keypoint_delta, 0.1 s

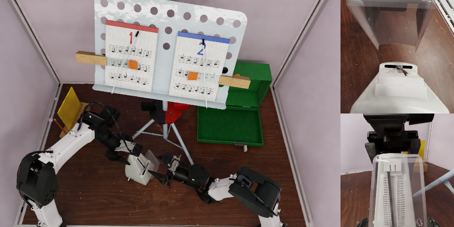R -51 973 372, -93 1 38, 38 0 93, 64. L -145 967 403, 60 76 -23, -36 0 -93, 60. Camera 1113, 1 85 53, 100 -1 0

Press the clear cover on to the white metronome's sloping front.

R490499500516502538485501462 L500500500514500538486500462
